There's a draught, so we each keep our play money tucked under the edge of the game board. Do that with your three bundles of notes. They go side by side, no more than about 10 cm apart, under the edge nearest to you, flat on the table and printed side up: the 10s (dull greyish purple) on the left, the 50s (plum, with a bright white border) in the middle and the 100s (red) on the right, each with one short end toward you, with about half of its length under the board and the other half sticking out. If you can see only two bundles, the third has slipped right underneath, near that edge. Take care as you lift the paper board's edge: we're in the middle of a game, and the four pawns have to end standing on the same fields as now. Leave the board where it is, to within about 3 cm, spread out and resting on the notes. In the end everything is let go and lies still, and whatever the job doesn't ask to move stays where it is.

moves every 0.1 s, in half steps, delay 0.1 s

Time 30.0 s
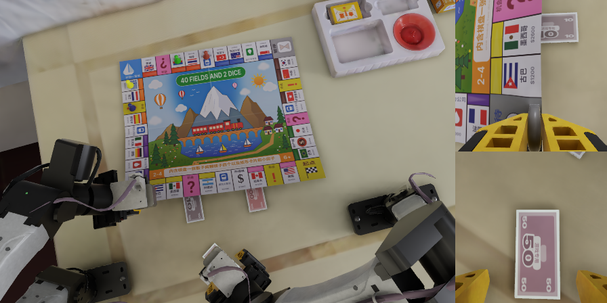C577 R493698228460585534568502574066 L449686265547588505515498401009

R506528504504502494500
R504526504504502494500
R506526504504502494500
R504520504
R502510502
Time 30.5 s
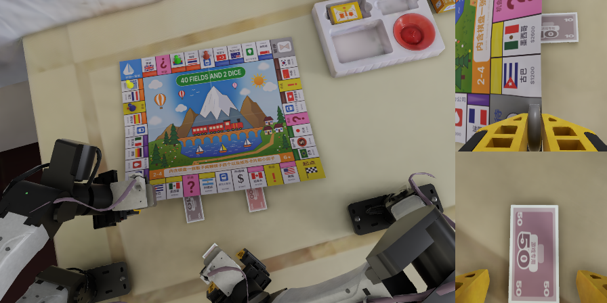C577 R494702229463586536568499574066 L449686265547588505515498401009

hold
hold
hold
R498502500
R498504500
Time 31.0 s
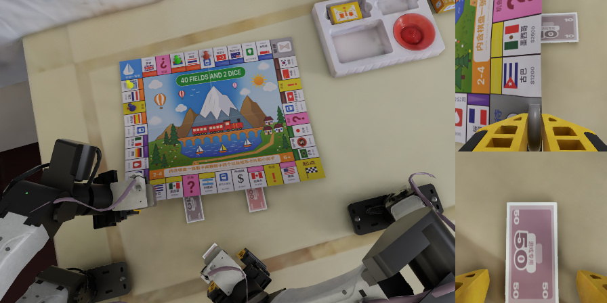C577 R494702229463586536568499573066 L449686265547588505515498401009

R498506500
R498506500
R500508502
R500510502
R502512504
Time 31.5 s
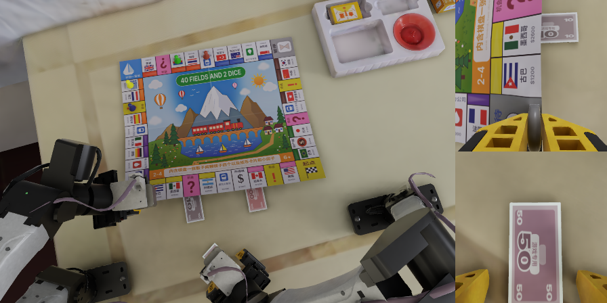C577 R493703229462585536568500573066 L449686265547588505515498401009

R500500500500500500500
hold
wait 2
R502502502500500498468
R502502502502500498468
R502502502502500498484
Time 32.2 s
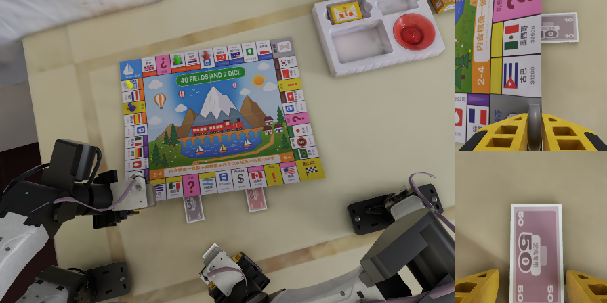C577 R493703229462585536568500573039 L449686265547588505515498401009

R502502502502500498495
R502502502500500498495
R502502502500500498495
R502482500500500498505
R500462500
R496462498
